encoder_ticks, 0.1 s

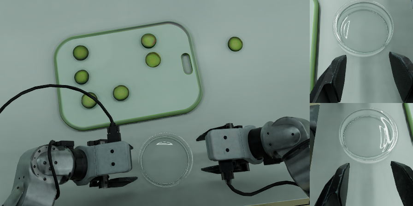R joints 0 -43 13 -35 -1 29 72, 161 -79 57, 0 71 -70, 100 0 -1, 49. L joints -5 49 -16 -42 -1 40 -70, 160 59 55, -1 -71 -70, -100 0 1, 49. Camera 106 19 711, 24 -3 -97, -11 -99 0
2044,1558,2202,1646,2039,2381,2864,49,1992,2608,1862,1573,2031,2499,1255,49

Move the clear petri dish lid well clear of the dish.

2046,1583,2241,1711,2010,2323,2839,48,2005,2589,1830,1633,2058,2433,1278,48
